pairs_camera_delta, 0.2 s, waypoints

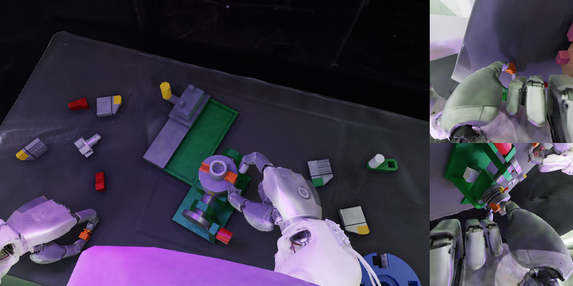R 42 67 651, -62 -6 78, -51 78 -35, 30, tips -45 -74 199, -41 -110 199, -21 -75 99, -2 -79 92, 15 -87 82. L -269 193 756, 24 44 87, 26 -89 38, 16, tips -42 85 194, -43 112 197, -20 75 102, 0 77 96, 19 83 84. Camera 796, 0 -40 -92

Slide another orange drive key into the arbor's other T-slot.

R: position x=+0 y=+0 z=+0 rotation rx=-0.1 ry=+0.5 rz=+0.2 grip=+2 thumb thumb_x=+0 thumb_y=-1 thumb_z=+0 index index_x=+0 index_y=+1 index_z=+0 little little_x=+0 little_y=+0 little_z=+0 | L: position x=+0 y=-48 z=-18 rotation rx=+3.7 ry=-4.6 rz=+6.9 grip=-16 index index_x=+0 index_y=+0 index_z=+0 middle middle_x=+0 middle_y=+0 middle_z=+0 ring ring_x=+0 ring_y=+0 ring_z=+0
